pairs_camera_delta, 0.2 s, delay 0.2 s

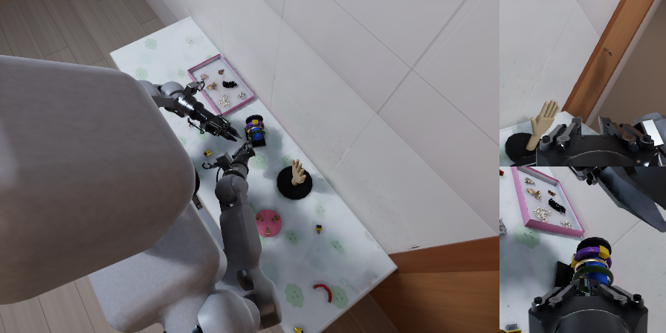R -3 -102 1111, 20 -59 78, 81 -35 -48, 12. L -44 -98 957, 81 56 -18, -50 48 -72, 25. Camera 1105, 0 -38 -93

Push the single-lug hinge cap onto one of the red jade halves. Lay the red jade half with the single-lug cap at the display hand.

R: position x=+0 y=+0 z=-4 rotation rx=+0.0 ry=+0.1 rz=-0.2 grip=-1 | L: grip=+1
